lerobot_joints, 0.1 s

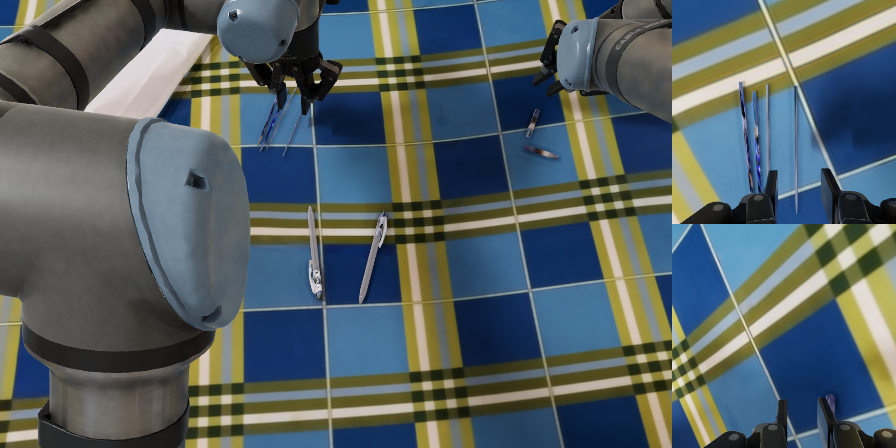R joints -95 -123 -95 -39 117 26, 688 -374 53, 23 43 -87, -41 -77 -49, 24. L joints -104 -132 -72 -67 90 9, 687 -8 48, 0 0 -100, -40 -92 0, 33. Camera 2 -2 844, 51 -5 -86, -9 -100 1
{"right_j1.pos": -94.6, "right_j2.pos": -123.4, "right_j3.pos": -95.2, "right_j4.pos": -38.6, "right_j5.pos": 117.2, "right_j6.pos": 26.3, "right_grip.pos": 28, "left_j1.pos": -104.0, "left_j2.pos": -132.2, "left_j3.pos": -71.6, "left_j4.pos": -66.6, "left_j5.pos": 90.0, "left_j6.pos": 8.8, "left_grip.pos": 37}

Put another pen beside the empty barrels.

{"right_j1.pos": -94.8, "right_j2.pos": -123.6, "right_j3.pos": -95.2, "right_j4.pos": -38.4, "right_j5.pos": 117.6, "right_j6.pos": 26.2, "right_grip.pos": 28, "left_j1.pos": -104.0, "left_j2.pos": -132.1, "left_j3.pos": -71.6, "left_j4.pos": -66.6, "left_j5.pos": 90.0, "left_j6.pos": 8.8, "left_grip.pos": 36}
